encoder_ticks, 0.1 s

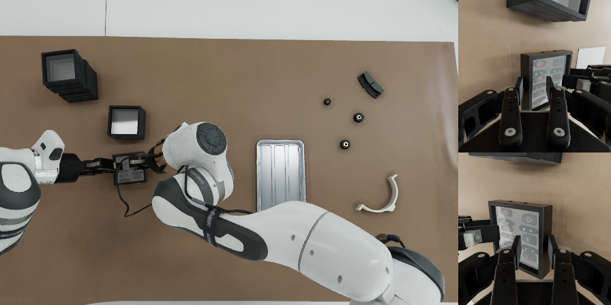R joints 22 48 31 -83 15 149 21, 514 232 47, -7 61 -79, 10 -79 -61, 34. L joints -1 5 -2 -135 -54 132 33, 509 308 49, 8 -60 -80, 12 -79 61, 34. Camera 427 7 886, 15 -3 -99, 0 -100 3
2293,2598,2400,1104,2223,3741,2285,34,2040,2109,2028,509,1434,3552,2429,34

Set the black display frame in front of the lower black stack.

2300,2623,2399,1136,2220,3734,2281,34,2046,2125,2031,518,1430,3542,2452,34
